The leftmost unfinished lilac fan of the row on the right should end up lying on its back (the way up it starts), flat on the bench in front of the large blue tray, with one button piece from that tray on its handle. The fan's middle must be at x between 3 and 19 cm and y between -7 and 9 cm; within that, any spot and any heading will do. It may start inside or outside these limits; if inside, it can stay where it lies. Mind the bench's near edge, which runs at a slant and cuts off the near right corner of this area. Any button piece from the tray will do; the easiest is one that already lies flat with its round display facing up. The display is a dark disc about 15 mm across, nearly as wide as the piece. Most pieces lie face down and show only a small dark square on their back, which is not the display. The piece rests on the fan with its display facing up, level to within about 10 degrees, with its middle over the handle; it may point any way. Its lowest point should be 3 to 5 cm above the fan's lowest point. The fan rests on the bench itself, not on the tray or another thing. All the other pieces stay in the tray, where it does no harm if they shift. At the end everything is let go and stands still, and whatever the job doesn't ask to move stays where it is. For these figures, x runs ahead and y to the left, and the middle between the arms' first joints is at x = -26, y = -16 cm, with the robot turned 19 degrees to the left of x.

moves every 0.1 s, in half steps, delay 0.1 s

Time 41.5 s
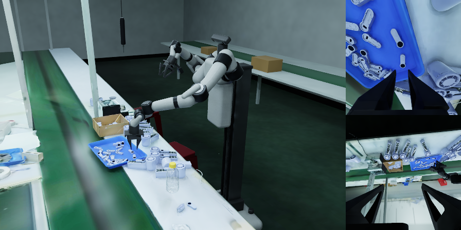C520 R481619763447582477535496406089e547618830 L446696652497600499598504518028e533613651

L501504503
L502504501
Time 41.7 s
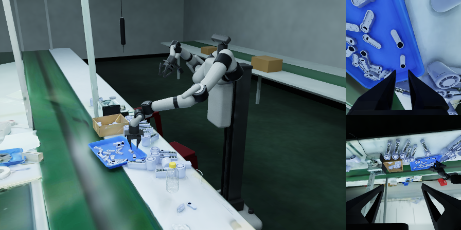C520 R481619763447582477535496406089e547618830 L446696652497600499598504518028e533614651

L502504501
L502504501
L504504501
L502504501
hold
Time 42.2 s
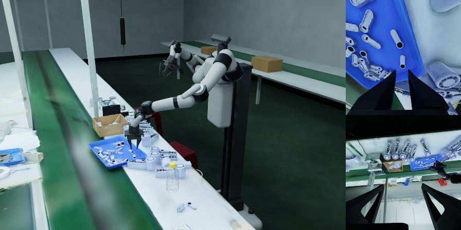C520 R481619763447582477535496406089e547618830 L446696652497600499598504518028e533614651

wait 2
L501520498
L498540499502498501500
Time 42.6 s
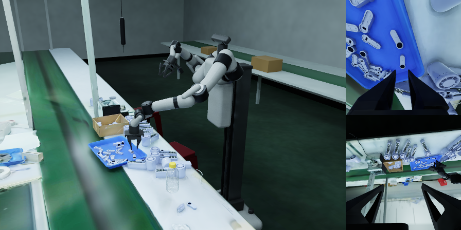C520 R481619763447582477535496406089e547618830 L446697651496600498598504518028e533615651

L501554503
L500554511
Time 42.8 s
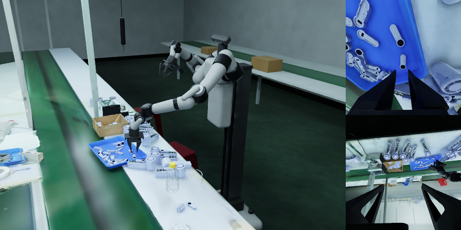C520 R481619763447582477535496406089e547618830 L446702650497600498598504520028e532617653

L498536512
L496524511
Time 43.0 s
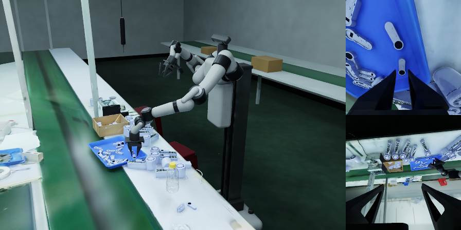C520 R481619763447582477535496406089e547618830 L446707650497600499598503520028e531619655

L495510507
L498502506
